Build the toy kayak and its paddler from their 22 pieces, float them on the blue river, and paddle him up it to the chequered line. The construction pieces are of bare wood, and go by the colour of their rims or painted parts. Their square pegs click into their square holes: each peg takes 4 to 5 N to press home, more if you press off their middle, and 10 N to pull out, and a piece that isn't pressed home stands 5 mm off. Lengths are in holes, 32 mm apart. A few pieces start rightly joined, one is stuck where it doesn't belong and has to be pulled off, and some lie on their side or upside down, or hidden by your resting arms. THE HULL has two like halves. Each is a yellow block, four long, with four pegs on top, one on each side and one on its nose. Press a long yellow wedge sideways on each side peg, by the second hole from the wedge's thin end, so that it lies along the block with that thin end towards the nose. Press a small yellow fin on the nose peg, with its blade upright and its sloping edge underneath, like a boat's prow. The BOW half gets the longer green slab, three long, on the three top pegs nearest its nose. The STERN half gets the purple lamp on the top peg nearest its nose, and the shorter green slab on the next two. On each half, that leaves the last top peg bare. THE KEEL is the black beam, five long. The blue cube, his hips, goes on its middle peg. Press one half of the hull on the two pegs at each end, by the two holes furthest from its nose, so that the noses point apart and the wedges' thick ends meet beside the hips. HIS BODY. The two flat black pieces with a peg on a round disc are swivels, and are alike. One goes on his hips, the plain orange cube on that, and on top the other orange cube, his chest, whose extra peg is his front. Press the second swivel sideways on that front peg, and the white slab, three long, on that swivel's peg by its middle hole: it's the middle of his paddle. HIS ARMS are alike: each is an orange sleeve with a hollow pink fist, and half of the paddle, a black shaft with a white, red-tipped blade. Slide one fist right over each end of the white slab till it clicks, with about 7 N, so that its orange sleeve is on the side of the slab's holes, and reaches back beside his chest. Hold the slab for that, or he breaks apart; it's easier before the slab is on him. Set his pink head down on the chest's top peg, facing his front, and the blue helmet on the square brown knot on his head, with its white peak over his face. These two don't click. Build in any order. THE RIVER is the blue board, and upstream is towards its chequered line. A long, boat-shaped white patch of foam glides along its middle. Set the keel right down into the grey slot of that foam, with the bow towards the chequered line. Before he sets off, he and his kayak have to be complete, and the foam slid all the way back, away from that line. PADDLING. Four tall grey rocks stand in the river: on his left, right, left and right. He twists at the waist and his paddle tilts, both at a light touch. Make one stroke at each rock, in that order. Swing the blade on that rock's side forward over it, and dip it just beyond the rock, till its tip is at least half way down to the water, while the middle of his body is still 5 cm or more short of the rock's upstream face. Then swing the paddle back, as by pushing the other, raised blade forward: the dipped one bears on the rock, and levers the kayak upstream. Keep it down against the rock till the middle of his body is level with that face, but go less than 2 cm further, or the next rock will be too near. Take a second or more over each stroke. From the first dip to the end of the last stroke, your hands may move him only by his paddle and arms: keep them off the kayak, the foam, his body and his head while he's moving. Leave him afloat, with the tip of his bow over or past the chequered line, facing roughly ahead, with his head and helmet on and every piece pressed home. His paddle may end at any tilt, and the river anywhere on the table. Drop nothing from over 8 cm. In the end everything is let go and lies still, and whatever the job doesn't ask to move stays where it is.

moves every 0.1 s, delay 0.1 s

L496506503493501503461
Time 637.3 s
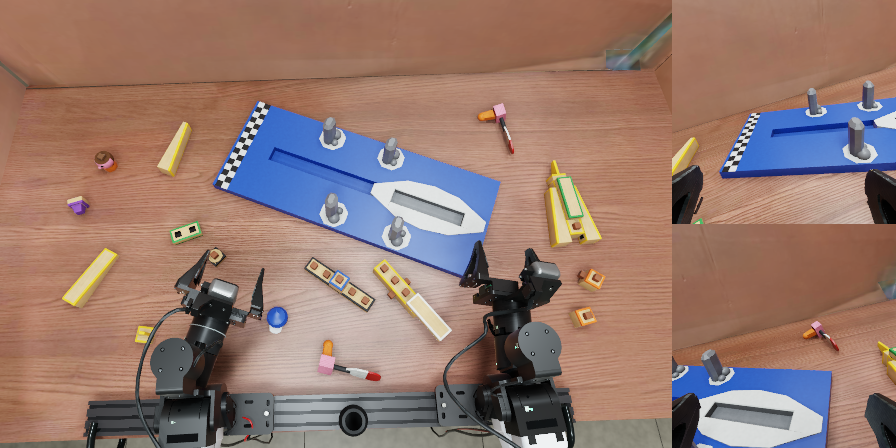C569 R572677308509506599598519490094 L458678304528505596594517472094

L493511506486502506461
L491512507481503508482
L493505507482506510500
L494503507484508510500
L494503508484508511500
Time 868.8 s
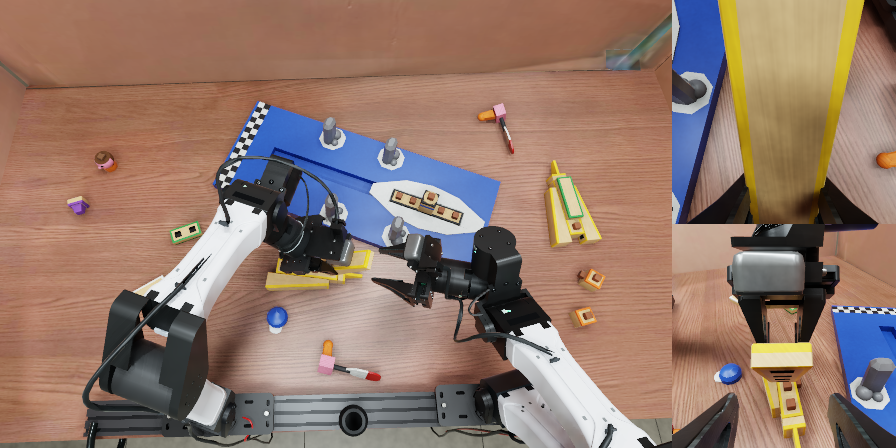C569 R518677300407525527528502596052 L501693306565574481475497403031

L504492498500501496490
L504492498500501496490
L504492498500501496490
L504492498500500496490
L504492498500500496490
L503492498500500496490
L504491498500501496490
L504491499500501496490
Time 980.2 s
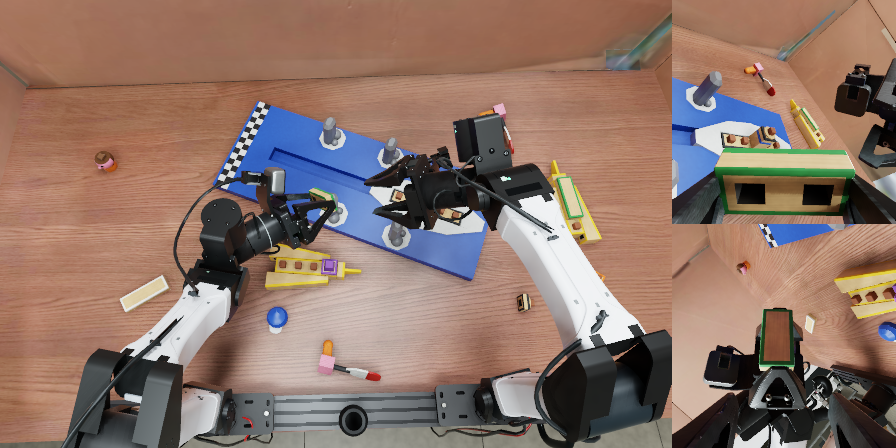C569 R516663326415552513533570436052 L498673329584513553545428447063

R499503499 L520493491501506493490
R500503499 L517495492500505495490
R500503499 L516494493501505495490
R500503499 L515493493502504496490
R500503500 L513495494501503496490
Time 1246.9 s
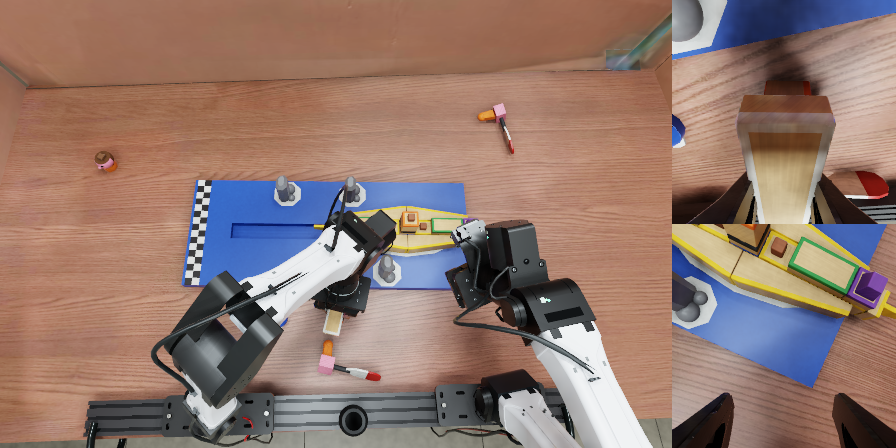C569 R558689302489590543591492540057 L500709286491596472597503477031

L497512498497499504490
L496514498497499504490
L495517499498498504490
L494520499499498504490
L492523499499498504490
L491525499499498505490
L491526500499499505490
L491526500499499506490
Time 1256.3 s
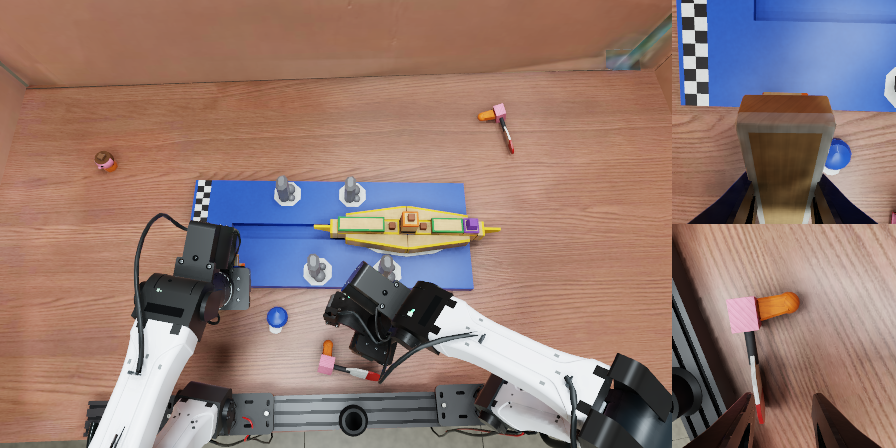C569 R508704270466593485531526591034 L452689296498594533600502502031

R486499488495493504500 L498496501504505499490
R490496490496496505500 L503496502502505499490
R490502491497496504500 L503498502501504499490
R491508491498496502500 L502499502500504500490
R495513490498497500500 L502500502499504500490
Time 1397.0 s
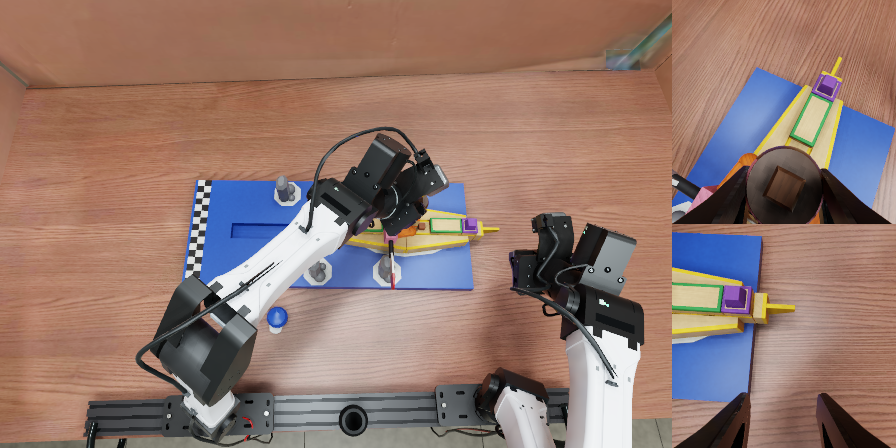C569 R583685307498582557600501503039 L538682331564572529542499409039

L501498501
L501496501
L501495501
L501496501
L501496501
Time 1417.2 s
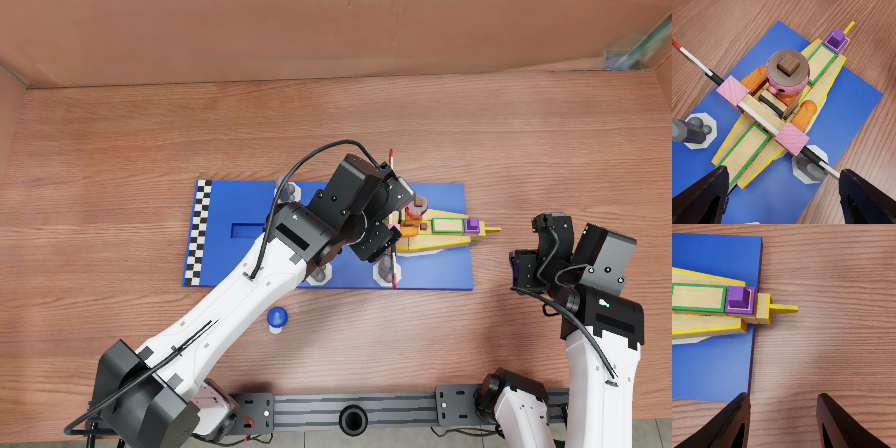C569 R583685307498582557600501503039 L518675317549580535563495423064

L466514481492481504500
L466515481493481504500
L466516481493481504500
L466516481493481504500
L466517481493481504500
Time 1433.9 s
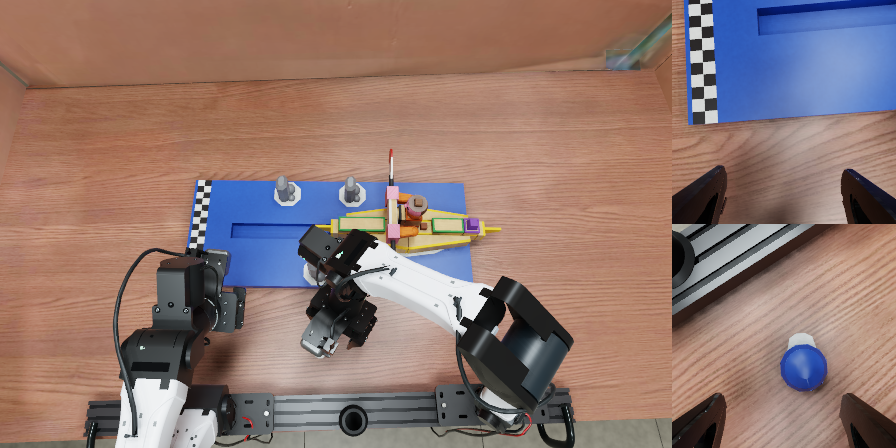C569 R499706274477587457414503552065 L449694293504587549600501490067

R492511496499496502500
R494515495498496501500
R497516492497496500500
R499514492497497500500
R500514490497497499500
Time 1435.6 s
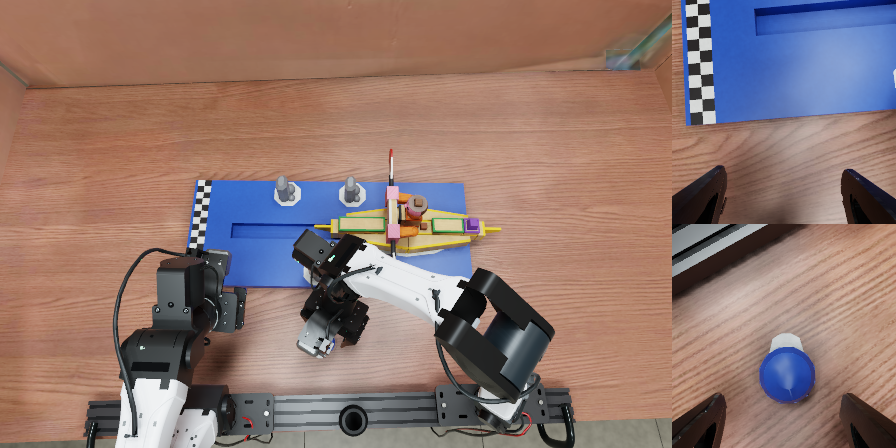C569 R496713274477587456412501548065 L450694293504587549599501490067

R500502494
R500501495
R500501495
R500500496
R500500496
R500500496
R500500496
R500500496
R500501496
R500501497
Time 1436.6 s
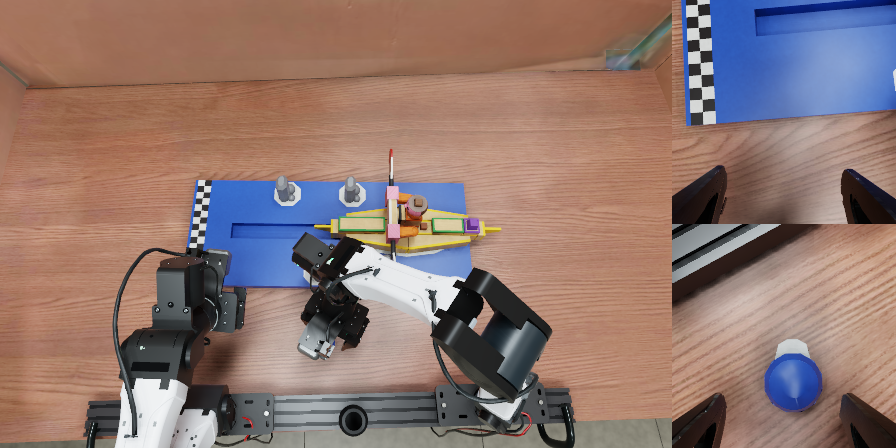C569 R496714274478587455412502547065 L450693293504587549599501490067

R501501498
R501501498
hold
hold
R501501498
R501501499
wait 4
R497507500
R495514500
R494517499499499500500
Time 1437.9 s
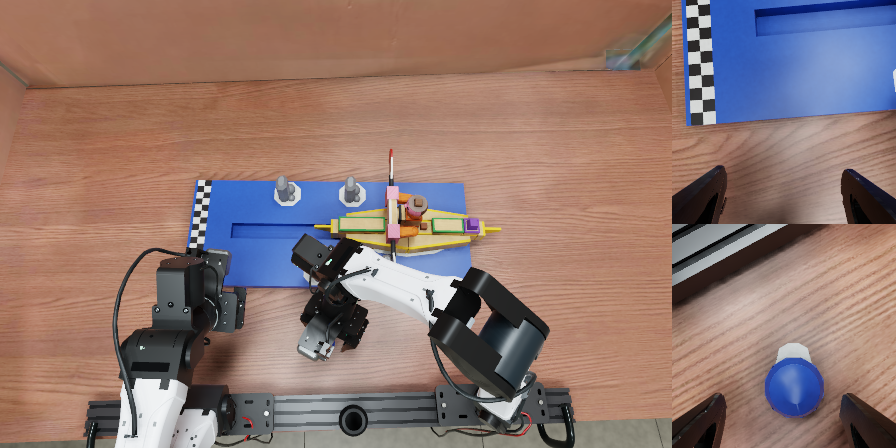C569 R495717273478586455411502547065 L450693293504587549599501490067

R497510497
R497502497498500501500
R497502499
R498505500
R500508500500500500500
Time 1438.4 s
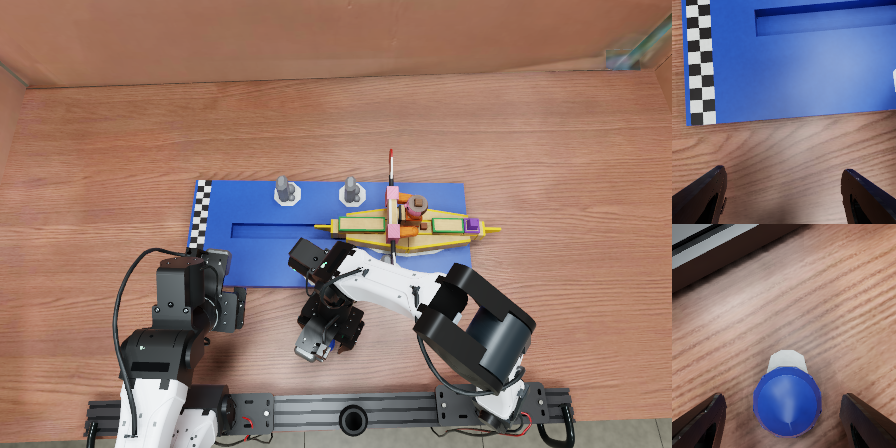C569 R494719273477585453411502546065 L450693293504587549599501490067

R502509501
R501509501501500499500
R501509502
R501506502
R502504501
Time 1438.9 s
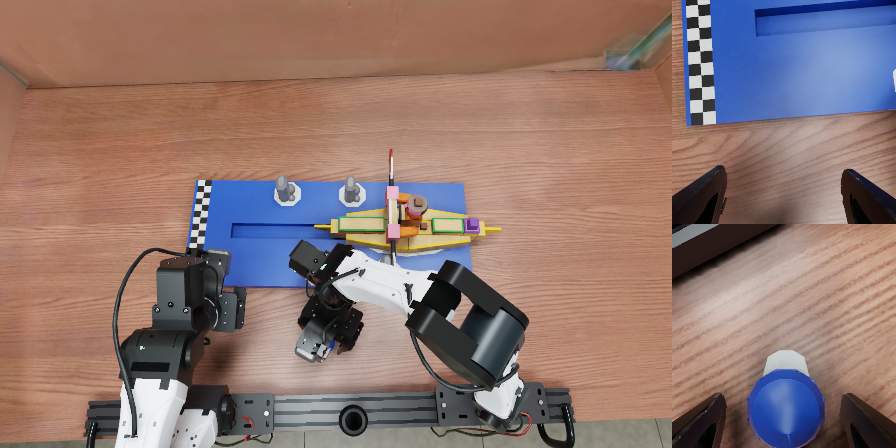C569 R494722273478585453411502546065 L450693293504587549599501490067

R502502501
R501501502
R501501502
R500501502
R500501502
R500501502
R500501502
R500501502
R501501502
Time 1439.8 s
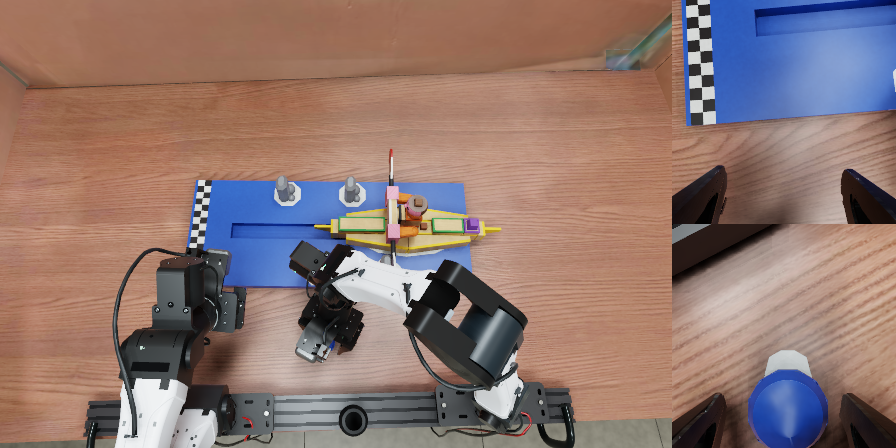C569 R494722273478585453411502546065 L450693293504587549599501490067

R501501502
R501501502
hold
hold
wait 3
R500500500501500500462
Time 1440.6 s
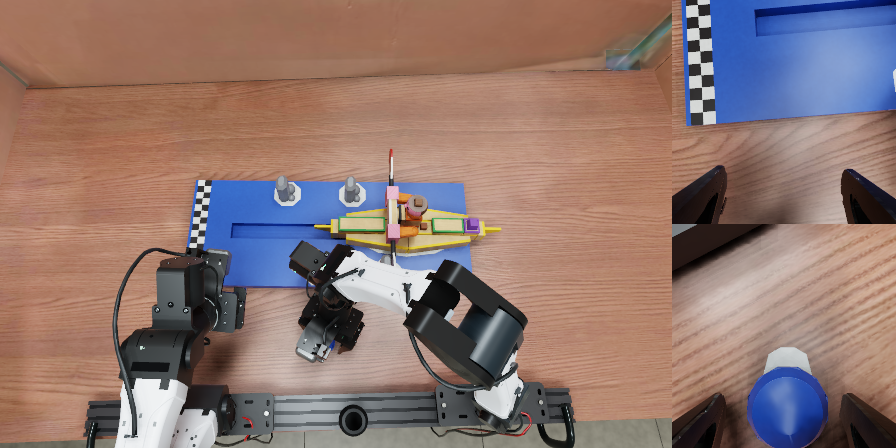C569 R495723273478586454411502546056 L450693293504587549599501490067

R500500500500500500462
R501499500500500500482
R500499499500500500487
R500499499500500500487
R501499499500500500487
R500480499
R500461499
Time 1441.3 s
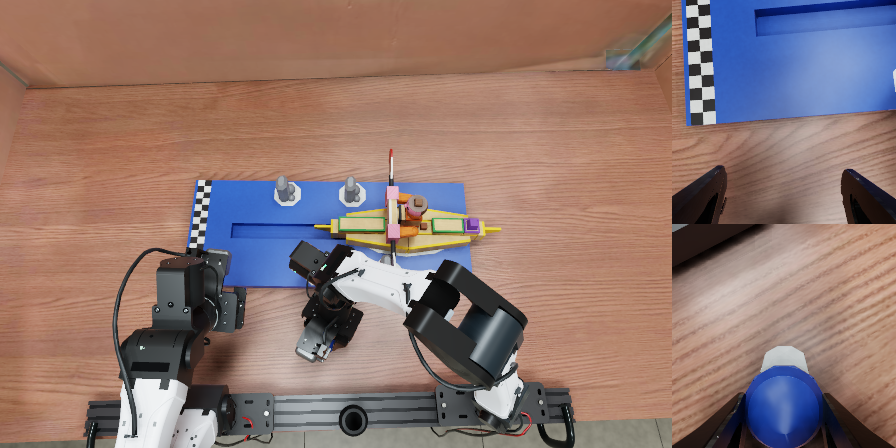C569 R495723273479586453411503546041 L450693293504587549599501490067

R507443502
R506431510505500507490
R518430512506500508490
R530436514505500508490
R524442529506508507490
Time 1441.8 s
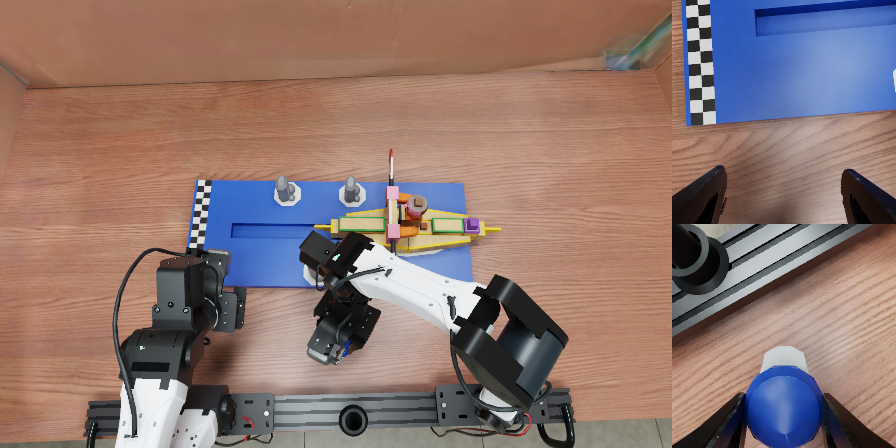C569 R507700272482585450412509547041 L450693293504587549599501490067

R513446544507514507490
R506452554507520506490
R508456554506523504490
R511462549504523502490
R512467545503522501490
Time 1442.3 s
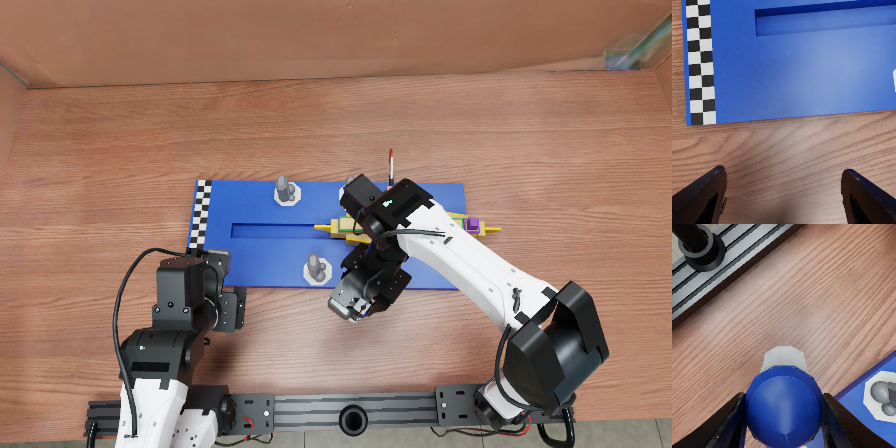C569 R512684291467587462427502568041 L450693293504587549599501490067

R511475536502519501490
R513479535501519500490
R517478535501520500490
R516479534501519500490
R519479533501520500490
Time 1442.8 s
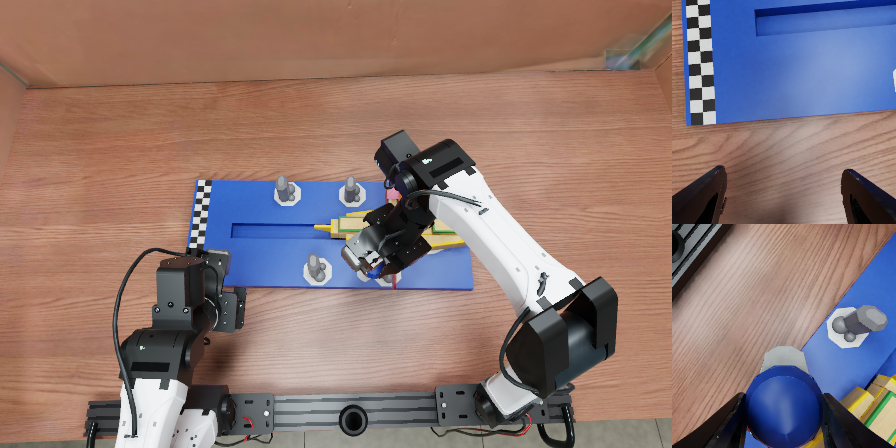C569 R519678304460587472445501584042 L450693293504587549599501490067

R521479534501521500490
R520481531501519501490
R523481530501519501490
R526481529500520501490
R525482527501519501490
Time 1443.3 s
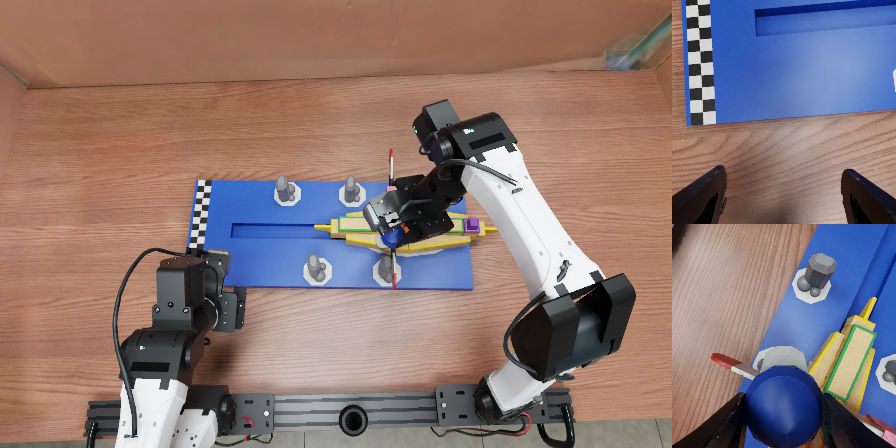C569 R527674315455587482464501593042 L450693293504587549599501490067

R527483527501520501490
R529484526500520501490
R528485524500519501490
R527485523502517501490
R525484521503516501490
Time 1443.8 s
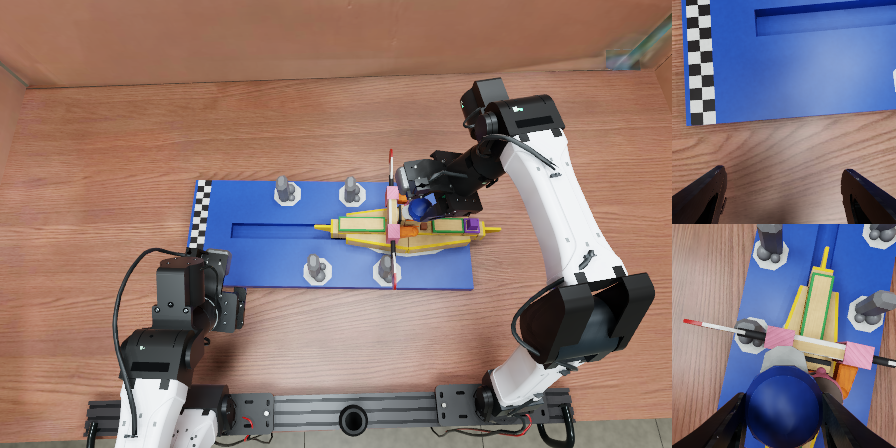C569 R538671325452587493486500599042 L450693293504587549599501490067

R518485516503512501490
R517486515503511501490
R515487514503510501490
R517487514503511501490
R515487513503510501490
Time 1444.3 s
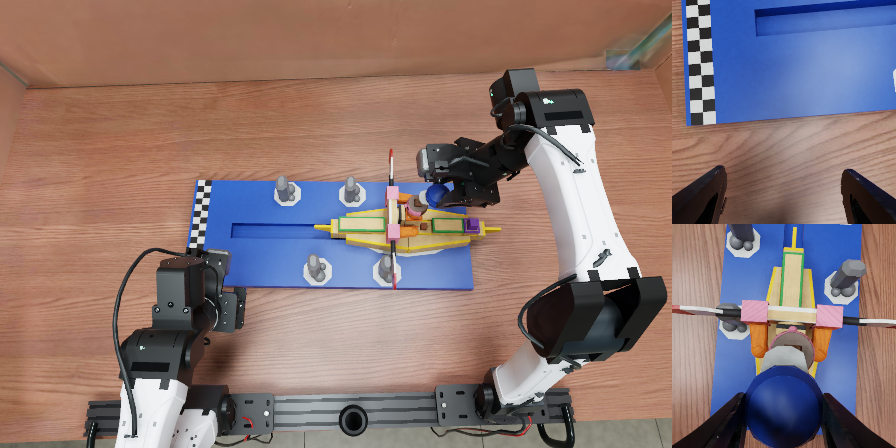C569 R546668330451587501500499600042 L450693293504587549599501490067

R510488511503507501490
R506490509503505501490
R503491507503504501490
R502493504502503501490
R501496501500502501490
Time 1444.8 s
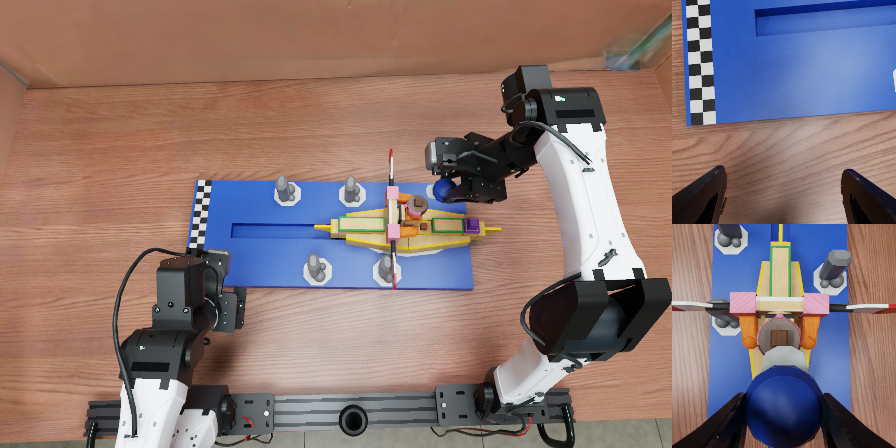C569 R547668331451587503502498600042 L450693293504587549599501490067

R500498499
R498500498499502501490
R498502496497501501490
R499501496
R499500497
R499499497
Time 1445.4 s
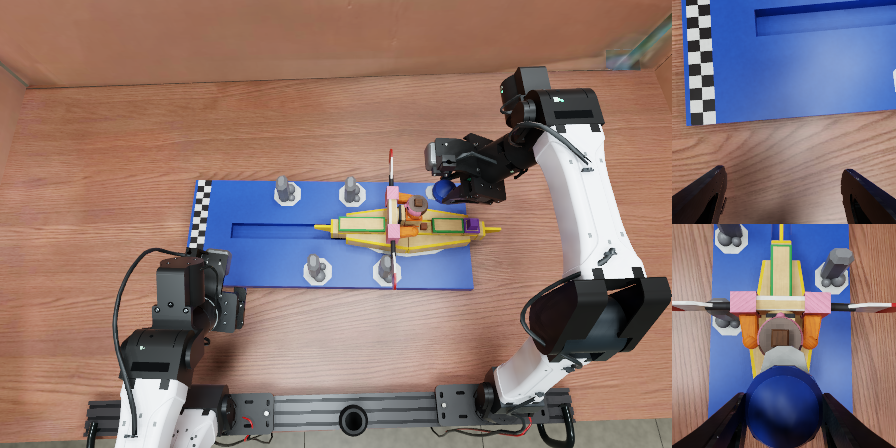C569 R547669331451587502502499600042 L450693293504587549599501490067

R499498498
R499498498
R499498498
R499498498
R499498498
R499498498
R499498498
R499498499
R499498499
R499498499
R499498499
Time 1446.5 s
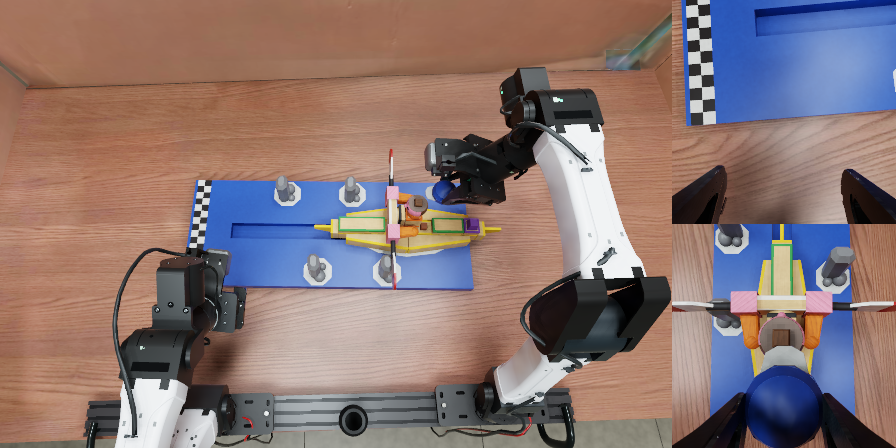C569 R547669330451587502503500600042 L450693293504587549599501490067

R499498499
R499498499
R499498499
R499498499
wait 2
R488501499
R477504499500499501490
R470506498
R470506498500499502490
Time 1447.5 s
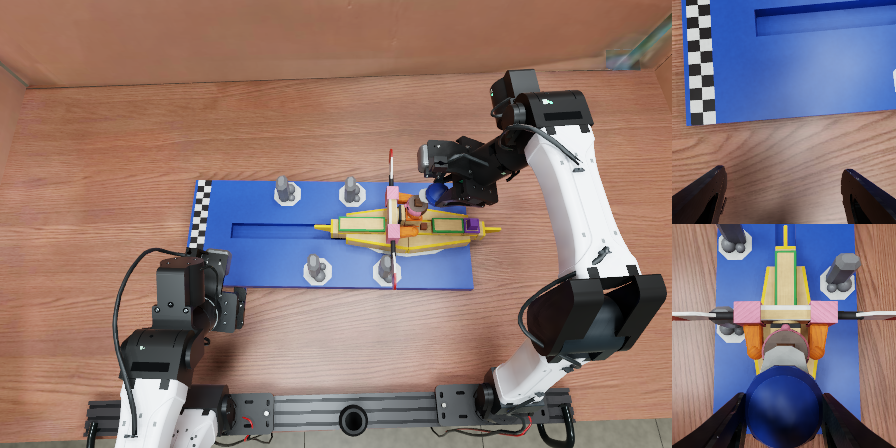C569 R540671330450587500502501600042 L450693293504587549599501490067

R480494496503500503490
R488482495506501504490
R495485497506501502490
R497493499505500501490
R498503501502500500490
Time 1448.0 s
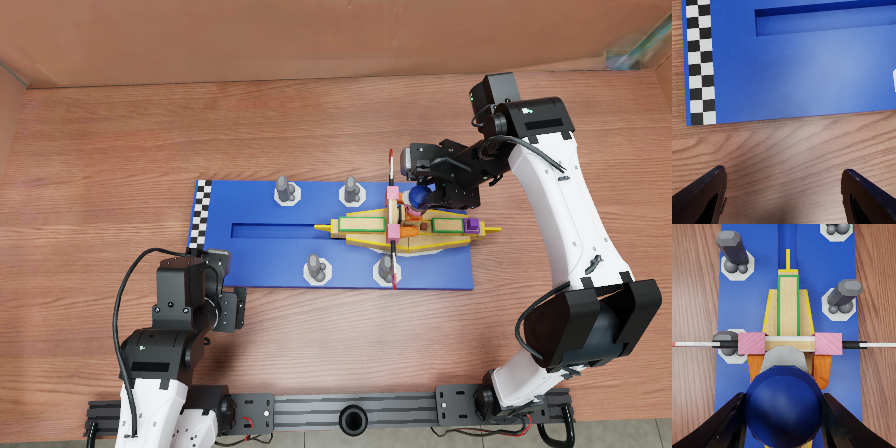C569 R537669329448586502503499600042 L450693293504587549599501490067

R499507501500500499490
R499507502
R499508503500499499490
R499510503
R499510503499499498490
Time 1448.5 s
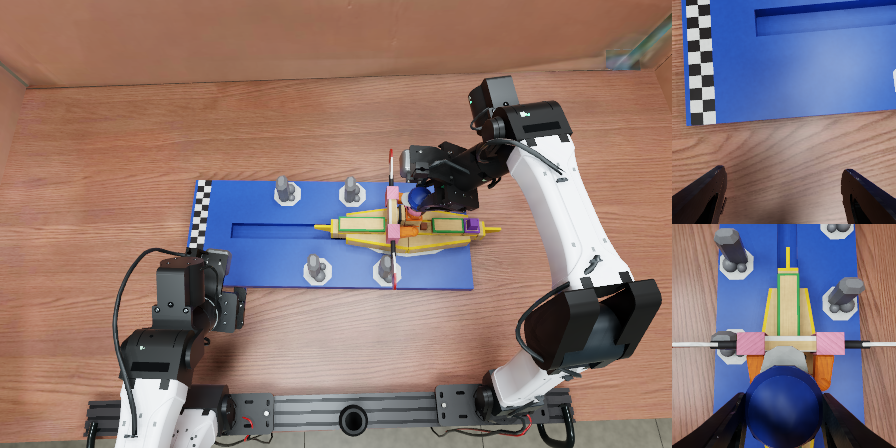C569 R537672329448586502503500600042 L450693293504587549599501490067

R499510503
R499508503
R500506502
R500505502
R500505502
R500505502
R500505502
R500505502
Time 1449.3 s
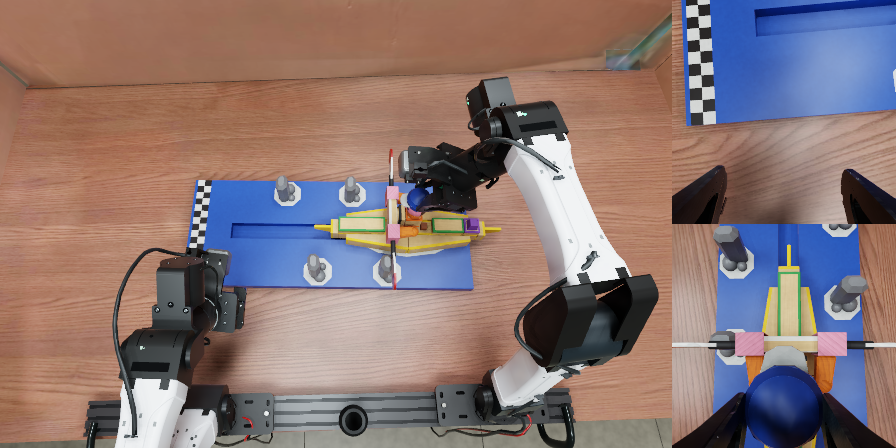C569 R536673329449586501503501600042 L450693293504587549599501490067

R501504502
R501502501
hold
hold
hold
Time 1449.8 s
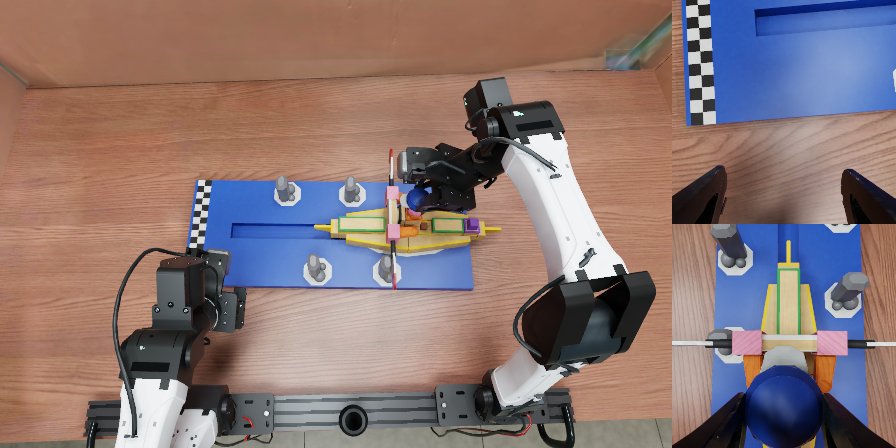C569 R537674329450586500503501600042 L450693293504587549599501490067

R502499502501501501490
R504498503501502503490
R503501502500501502490
R500502501500500501490
R499504502500499500490
R499504502
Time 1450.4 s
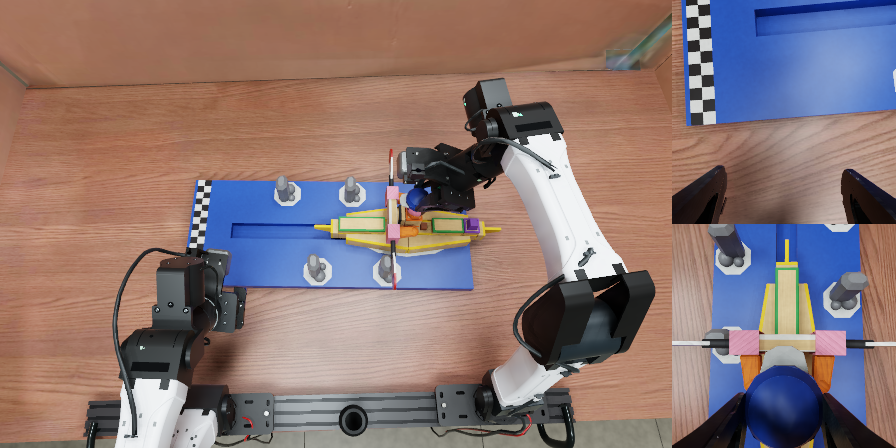C569 R537675330450586500503501600042 L450693293504587549599501490067

R500503501
hold
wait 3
R501501501
R501502501
R501503500
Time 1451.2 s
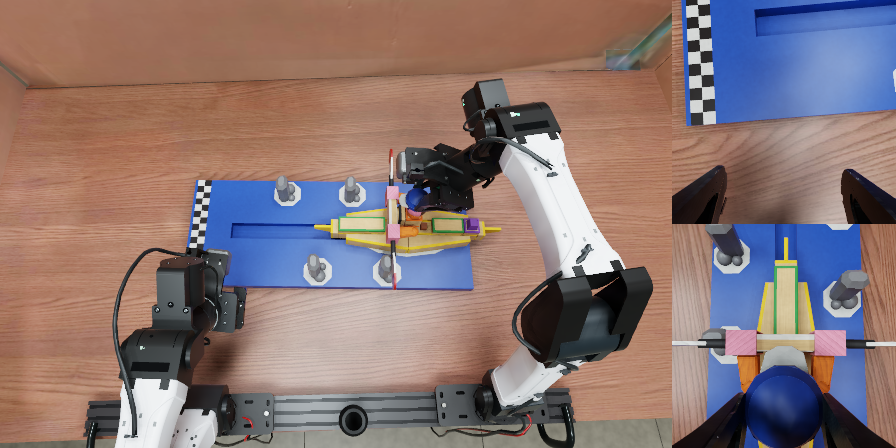C569 R537676330450586500503501600042 L450693293504587549599501490067

R501504500499500500490
R501504500
R501504501499500500490
R501505501498500499490
R501506501
R501508501497500499490
R501510501496500499490
R501512502496500499490
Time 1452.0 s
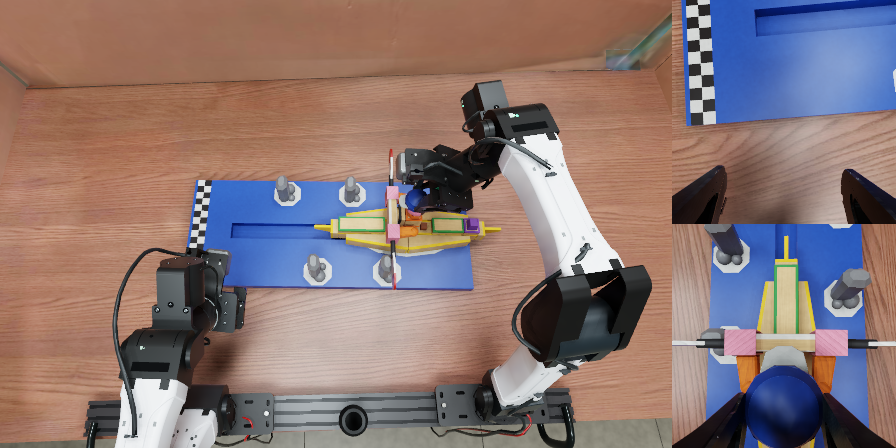C569 R536677330449586500503502600042 L450693293504587549599501490067

R502513502496500498490
R504514502496500498490
R504515502495500497490
R507514500498500496490
R509513498501500495490
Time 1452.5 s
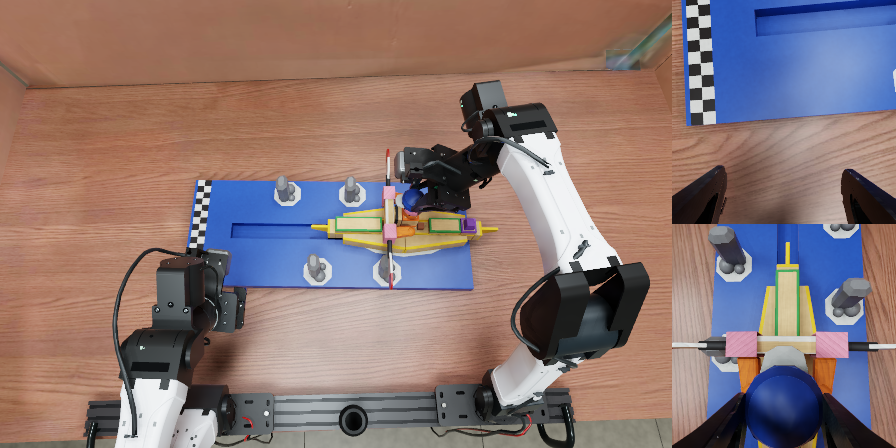C569 R535676330446584499502503600042 L450693293504587549599501490067

R508510498502500496490
R508507498501500496490
R508507499500500496490
R508507499500500496490
R508507499500500496490
R508507499499500496490
R508507499499500496490
R508507500499500496490
R508507500499500496490
R508507500500500496490
R506500501500500496490
R504492502500500496490
R504481503504500496490
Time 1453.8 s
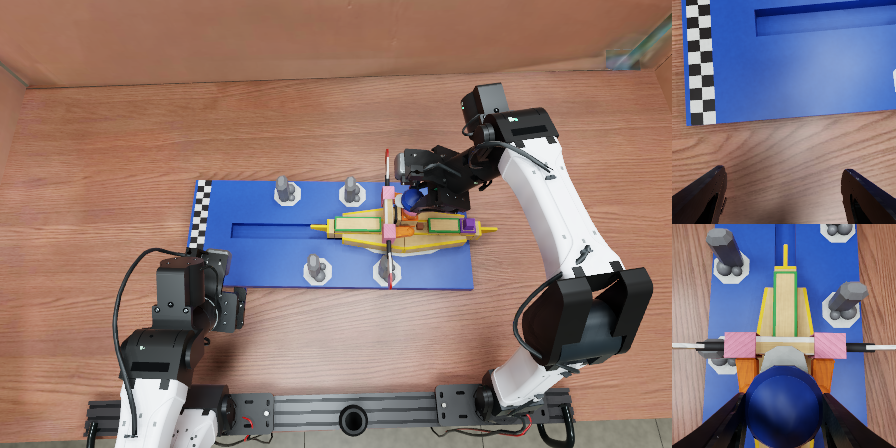C569 R536676330448585500502501600042 L450693293504587549599501490067

R502469506510500498490
R500476505509500499490
R499485501505500500490
R499491500502500500490
R500494499
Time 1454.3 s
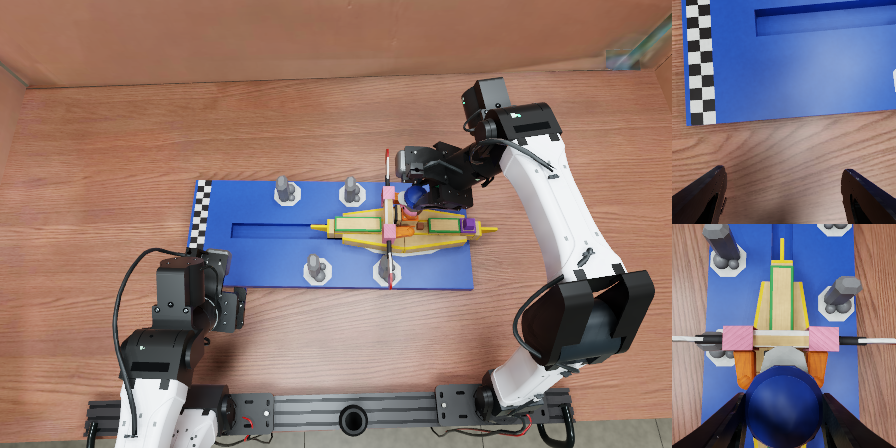C569 R536675331449586502502499600042 L450693293504587549599501490067

R500497499500500500490
R500500498
R499502498498500499490
R499504497
R499503498
R500502499
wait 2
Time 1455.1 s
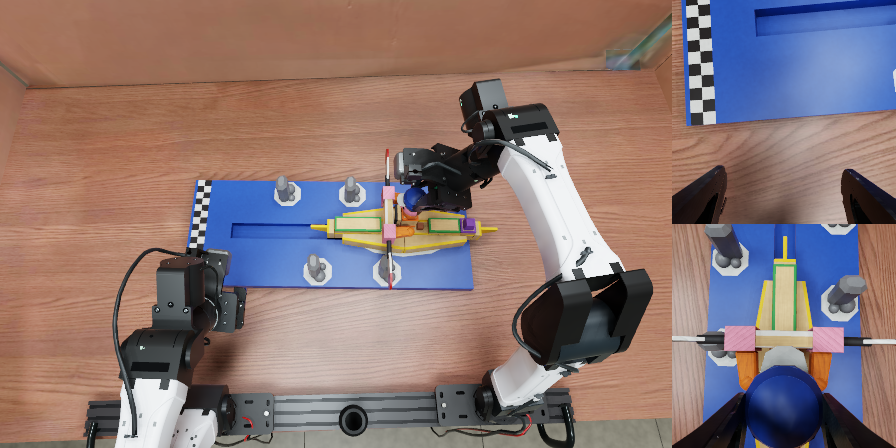C569 R536676330450586501502500600042 L450693293504587549599501490067

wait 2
R499499499499501501490
R497498499499501503490
R498499498499501502490
R498501498498501501490
R498501498
R498500499
hold
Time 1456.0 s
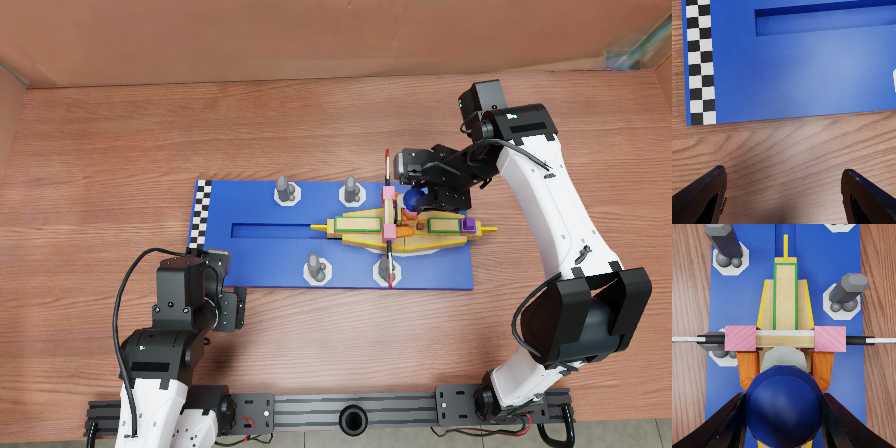C569 R536676330450586501502501600042 L450693293504587549599501490067

hold
R498499499
R498499499
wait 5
R499500500
R499502500
R499503500499500500490
R500505500
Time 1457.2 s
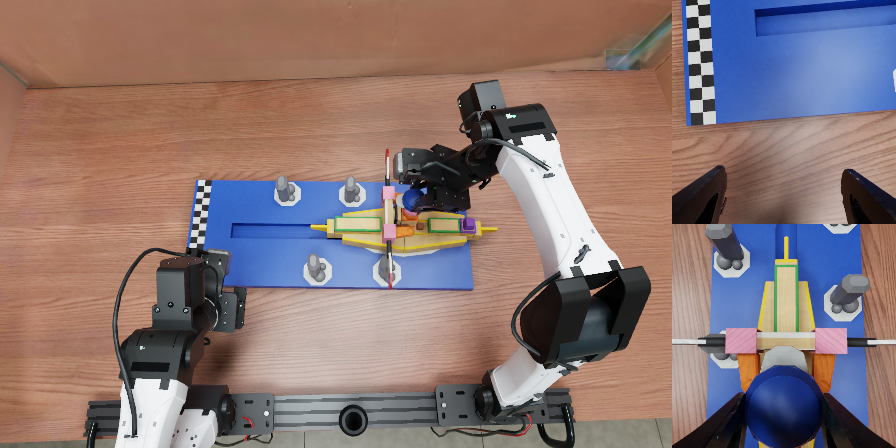C569 R535676330449586500503502600042 L450693293504587549599501490067

R500505500498500499490
R500505500
R500507501
R500507501498500499490
R501509501
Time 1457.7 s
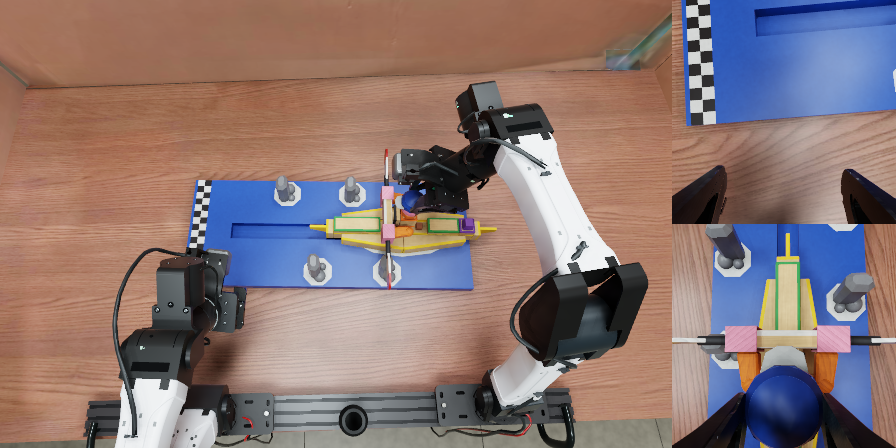C569 R535677330449586499503503600042 L450693293504587549599501490067

R501510501497500499490
R502511501497500498490
R503512501497500498490
R504507500501500497490
R506506498503500496490
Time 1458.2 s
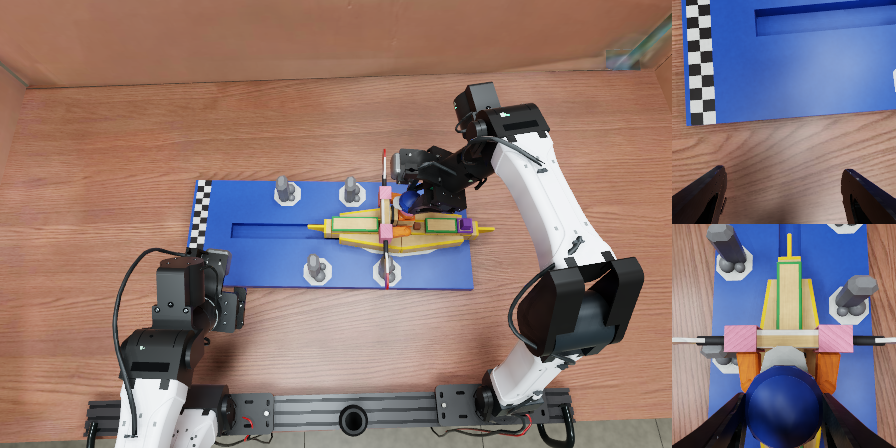C569 R534678330447585498503504600042 L450693293504587549599501490067

R505503498504500497490
R504499498503500498490
R504499499502500498490
R504499499502500497490
R504499499502500497490
R504500499502500498490
R505500499502501498490
R504500499502500497490
R504499499502500497490
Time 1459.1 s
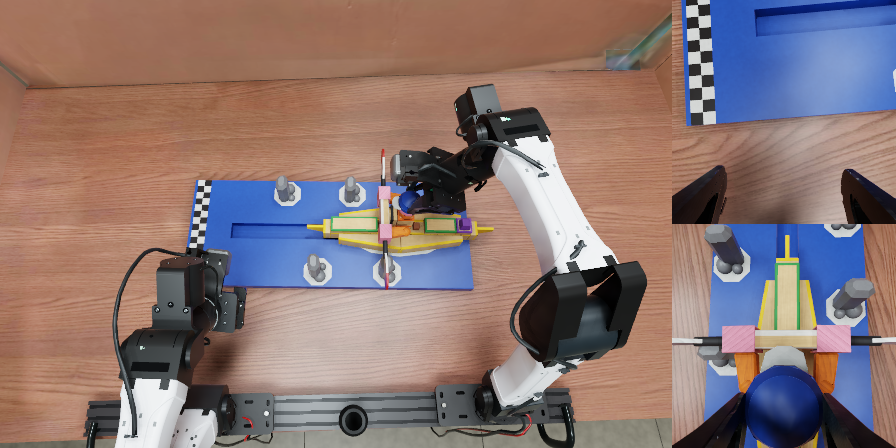C569 R534678330447585499503502600042 L450693293504587549599501490067

R505499499502500497490
R505500499502501497490
R505500499502501497490
R505500499502500497490
R505500499502500497490
R505500499502500497490
R505499499502500497490
R505500499502500497490
R505500499502500497490
R505499499502500497490
R505500499502500497490
R505500499502500497490
R505499499502500497490
R505500499502500497490
R505500499502500497490
R505500499502500497490
R505499499502500497490
R505500499502500497490
R505500499502500497527
R505500499502500497527
R504498500502500498518
R503496501
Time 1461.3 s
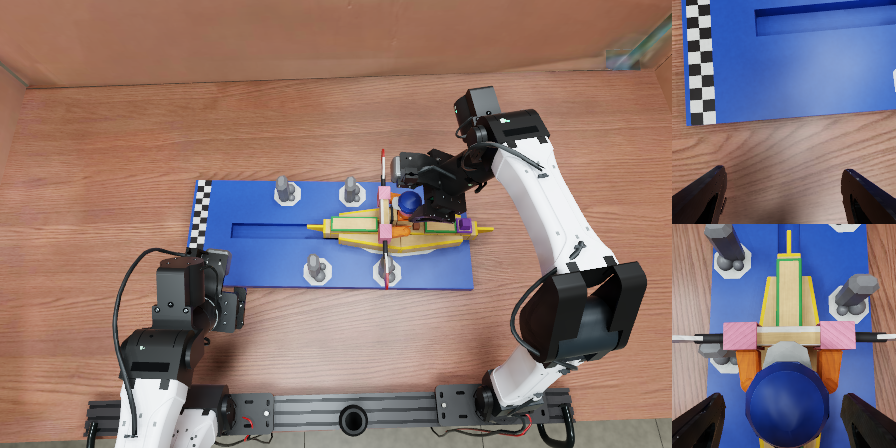C569 R534679330448586499503503600067 L450693293504587549599501490067

R502496501
R502496501
R501484503
R501472505
R504454510505501500500
R506445516508502500500
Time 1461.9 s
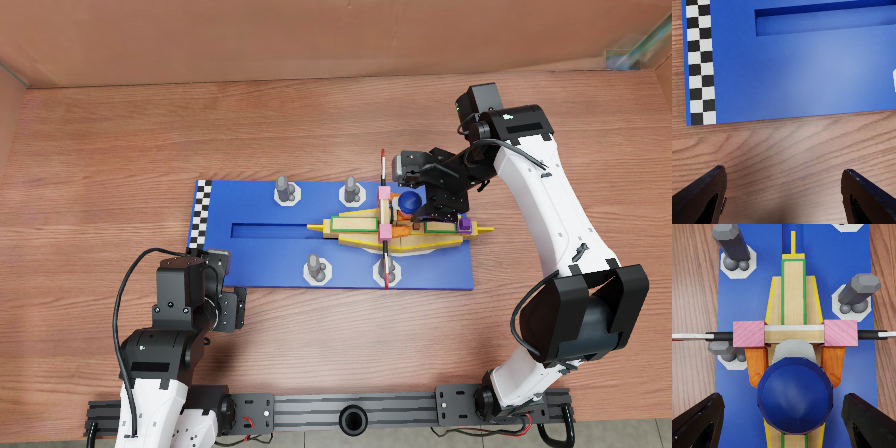C569 R535672329449586499503503600067 L450693293504587549599501490067

R506463514507502500500
R505483512505502500500
R504499506501501500500
R503503505500501499500
R502505503499500499500
